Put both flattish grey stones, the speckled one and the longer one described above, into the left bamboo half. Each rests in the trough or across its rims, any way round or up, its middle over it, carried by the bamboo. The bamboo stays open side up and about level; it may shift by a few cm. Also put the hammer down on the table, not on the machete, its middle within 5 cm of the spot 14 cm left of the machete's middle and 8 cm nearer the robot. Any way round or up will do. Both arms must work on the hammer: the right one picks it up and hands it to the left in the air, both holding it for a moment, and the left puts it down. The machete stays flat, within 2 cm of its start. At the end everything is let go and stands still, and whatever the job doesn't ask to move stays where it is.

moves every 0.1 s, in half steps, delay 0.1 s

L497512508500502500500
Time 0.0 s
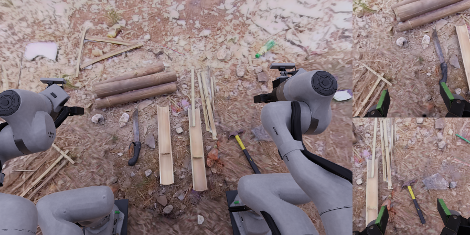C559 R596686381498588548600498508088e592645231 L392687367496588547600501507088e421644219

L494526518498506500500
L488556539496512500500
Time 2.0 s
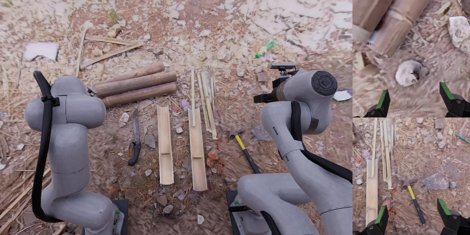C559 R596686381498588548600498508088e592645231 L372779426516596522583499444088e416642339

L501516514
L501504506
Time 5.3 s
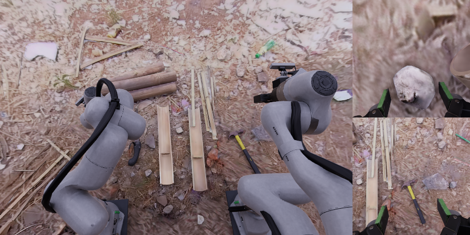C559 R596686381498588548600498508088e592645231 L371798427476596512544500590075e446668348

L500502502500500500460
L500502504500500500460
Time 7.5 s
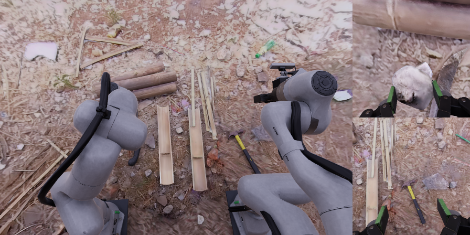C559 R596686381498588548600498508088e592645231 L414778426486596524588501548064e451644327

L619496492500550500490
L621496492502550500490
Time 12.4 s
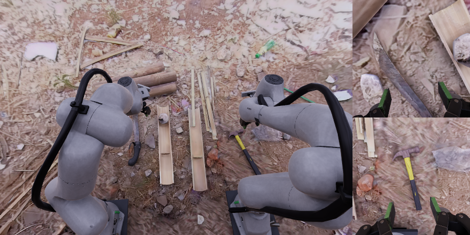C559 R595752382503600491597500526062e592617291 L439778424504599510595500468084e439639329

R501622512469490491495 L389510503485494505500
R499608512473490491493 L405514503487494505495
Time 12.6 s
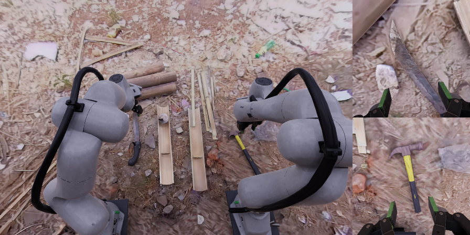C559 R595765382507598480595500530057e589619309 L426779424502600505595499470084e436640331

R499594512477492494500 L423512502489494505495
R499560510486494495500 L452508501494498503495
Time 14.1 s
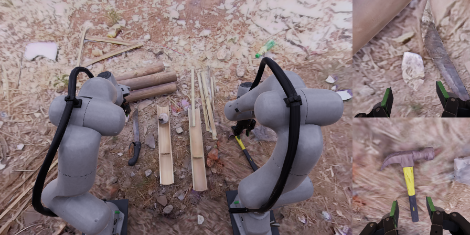C559 R595781384512594467594500534053e585626331 L414782425500600500596500473078e433642335

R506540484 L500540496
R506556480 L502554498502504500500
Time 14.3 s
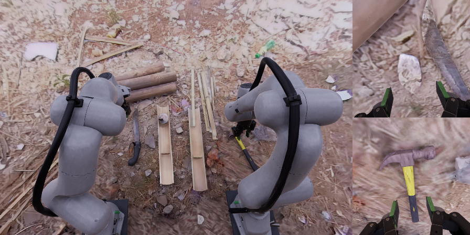C559 R595784382512594467594500534053e585628333 L414785424500600499596500472078e433644337

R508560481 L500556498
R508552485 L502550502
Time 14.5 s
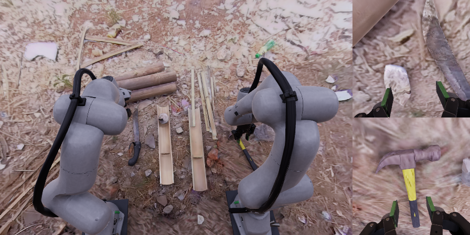C559 R596790380512594467594500534053e585630337 L414792423499600499596501471078e434647340

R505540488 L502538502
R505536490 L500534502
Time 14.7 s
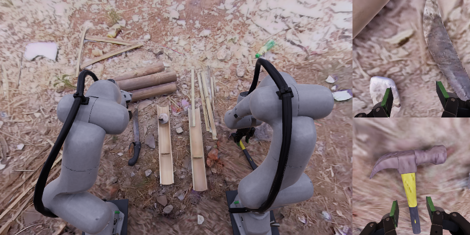C559 R596794378512594467594500534053e585632340 L414796423499600499596501471078e434650342

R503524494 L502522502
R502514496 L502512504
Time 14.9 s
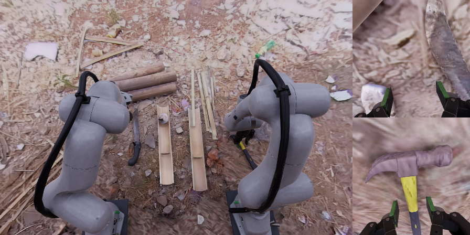C559 R597797378512594467594500534053e584633341 L414798423499600499596501471078e434651343

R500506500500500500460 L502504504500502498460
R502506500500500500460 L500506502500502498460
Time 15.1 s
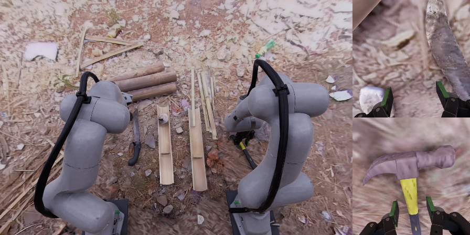C559 R597797377512594467594500534050e584634342 L414799424499600500596501471076e434652343

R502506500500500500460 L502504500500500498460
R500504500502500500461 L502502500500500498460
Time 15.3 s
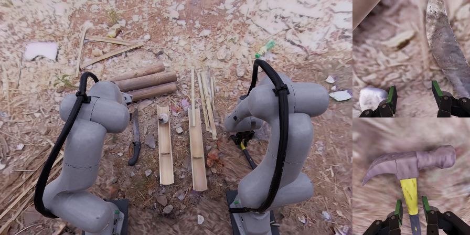C559 R597798377512594467594501534030e585634342 L414799424499600499596500470055e433652344

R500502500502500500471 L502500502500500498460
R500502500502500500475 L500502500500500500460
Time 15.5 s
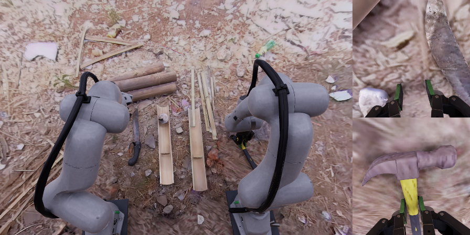C559 R597798377511594467594501534025e585634343 L414799424500600499596500470035e433652344

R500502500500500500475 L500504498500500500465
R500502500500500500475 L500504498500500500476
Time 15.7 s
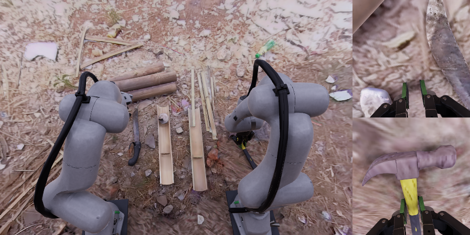C559 R597798377511594467594501534025e585634342 L414799424500600499596500470014e433652343

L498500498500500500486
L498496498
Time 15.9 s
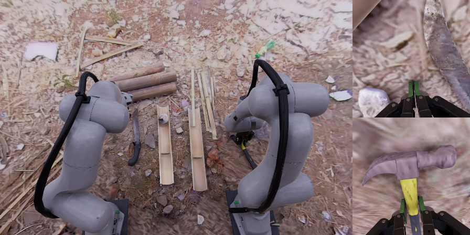C559 R597798377511594467594501534025e585634342 L414799424500600499596500470000e433652343

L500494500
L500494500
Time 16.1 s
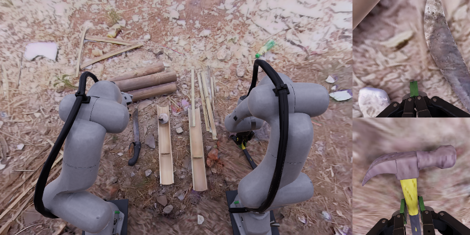C559 R597798377511594467594501534025e585634342 L414799423500600499596500470000e433651343

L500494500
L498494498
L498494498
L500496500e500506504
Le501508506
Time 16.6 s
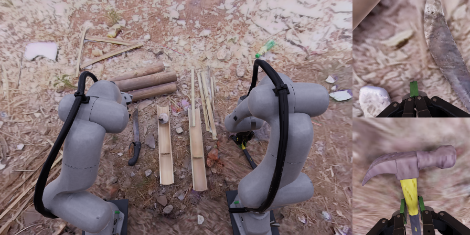C559 R597798377511594467594501534025e585634342 L414798423500600499596500470000e433651343

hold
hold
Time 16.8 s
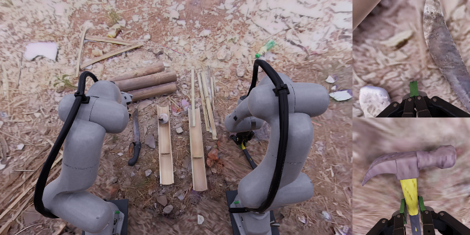C559 R597798377511594467594501534025e585634342 L414798423500600499595500470000e433651343

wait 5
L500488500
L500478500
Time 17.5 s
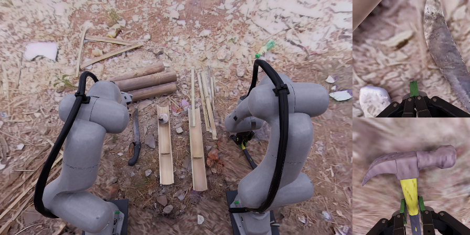C559 R597798377511594467594501534025e585634342 L414798424500600500596500470000e433651343

L494456497500500500514
L486444495500500500506
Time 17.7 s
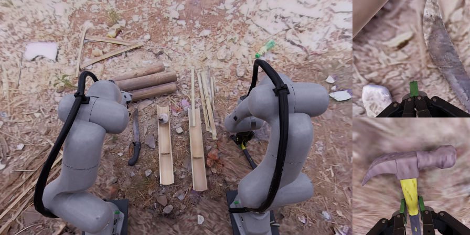C559 R597798377511594467594501534025e585634342 L414795424500600500596500470001e433649342

L461440490500498500531
L441444486500498500522
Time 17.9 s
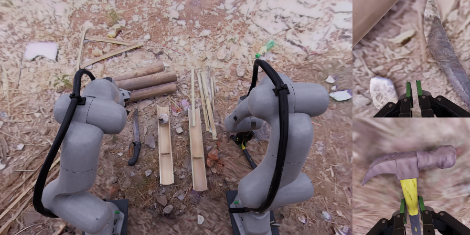C559 R597798377511594467594501534025e585634342 L411787424501600500596500471009e431645338

L423464482500498502540
L425478484498498500540
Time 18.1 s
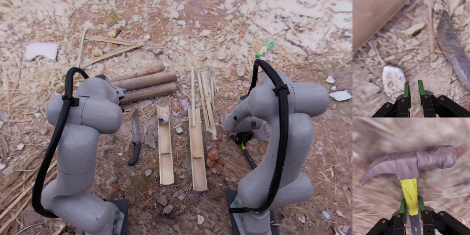C559 R597798377511594467594501534025e585634342 L405784423500600500596500472023e429643337

L445492488498498500540
L462494494500500500540
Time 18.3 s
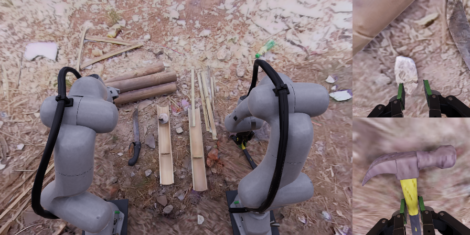C559 R597798377511594467594501534025e585634342 L397782421500600500596500473042e427641336

L488496497502500500531
L496498498500500500521
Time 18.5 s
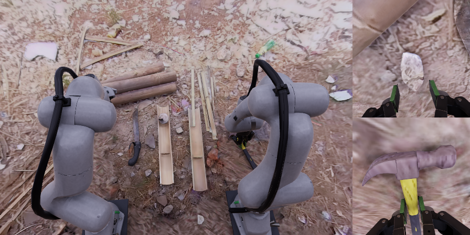C559 R597798377511594467594501534025e585634342 L394781421500600500596500473061e425641336

L500500498500500500512
hold
